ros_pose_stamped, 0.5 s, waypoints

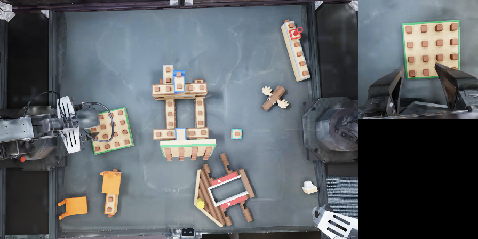R -218 -344 189, -1 0 -100, -51 -86 1, 57. L 42 282 60, 9 -41 -91, -98 -20 0, 56. Camera -8 15 856, 7 1 -100, -3 -100 -1
right_pose: {position: {x: -0.2180, y: -0.3437, z: 0.1894}, orientation: {x: 0.965, y: -0.262, z: -0.003, w: 0.002}}
right_gripper: {position: 0.0575}
left_pose: {position: {x: 0.0417, y: 0.2820, z: 0.0601}, orientation: {x: 0.758, y: -0.616, z: 0.167, w: 0.136}}
left_gripper: {position: 0.0565}

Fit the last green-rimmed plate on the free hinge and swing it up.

right_pose: {position: {x: -0.2182, y: -0.3438, z: 0.1893}, orientation: {x: 0.965, y: -0.261, z: -0.003, w: 0.002}}
right_gripper: {position: 0.0583}
left_pose: {position: {x: 0.0446, y: 0.2709, z: 0.0397}, orientation: {x: 0.760, y: -0.616, z: 0.162, w: 0.132}}
left_gripper: {position: 0.0577}
